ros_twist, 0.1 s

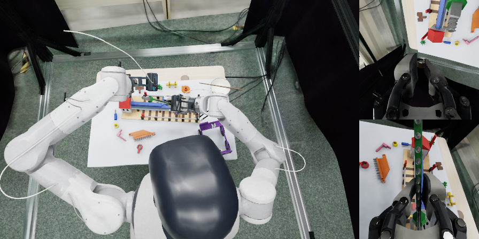R 451 44 227, 26 89 -38, 95 -16 28, 9. L 464 188 388, 45 -4 -89, -89 4 -45, 9. Camera 9 16 1235, 33 -2 -94, -5 -100 0

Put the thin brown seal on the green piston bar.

right_twist: {linear: {x: 0.000, y: 0.000, z: 0.000}, angular: {x: 0.00, y: 0.00, z: 0.00}}
right_gripper: {position: 0.000}
left_twist: {linear: {x: -0.021, y: -0.042, z: -0.005}, angular: {x: 0.09, y: 0.03, z: -0.05}}
left_gripper: {position: 0.000}
